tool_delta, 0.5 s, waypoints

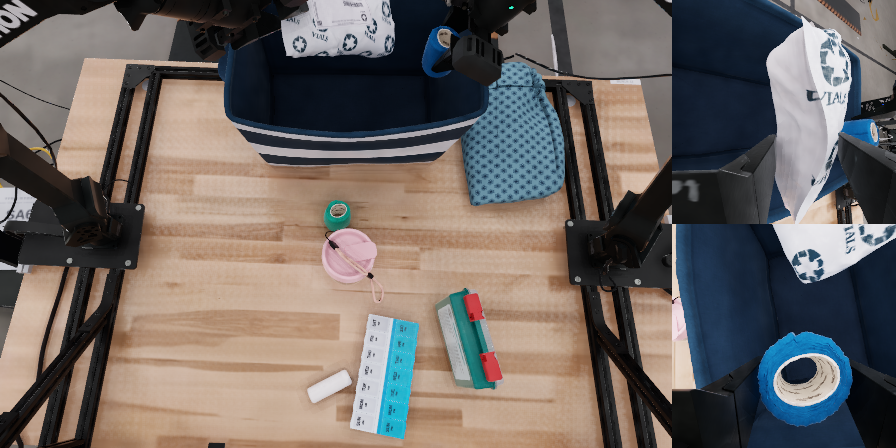R 151 502 429, -46 88 4, 13 2 99, 48. L -57 427 419, 56 68 47, 78 -63 -3, 37. Camera 797, 0 95 32, 100 0 0

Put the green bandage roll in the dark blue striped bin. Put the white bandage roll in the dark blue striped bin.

R500500500499500501531 L500500501500500500531
